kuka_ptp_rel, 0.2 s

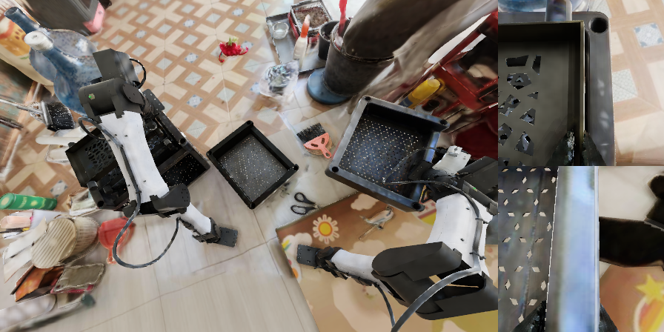R joints -40 97 75 -26 -15 -16, 380 -493 176, 66 -22 -72, -32 -95 0, 30. L joints 25 110 141 -86 -18 -22, 361 457 359, 37 52 -77, 80 -61 -3, 7. Camera 89 16 777, 31 15 -94, 19 -98 -10

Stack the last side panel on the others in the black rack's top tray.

R: GRIP(0.2)
L: PTP_REL {A1 -0.05, A2 -0.23, A3 -0.58, A4 0.25, A5 -0.09, A6 0.09}
L: GRIP(0.0)
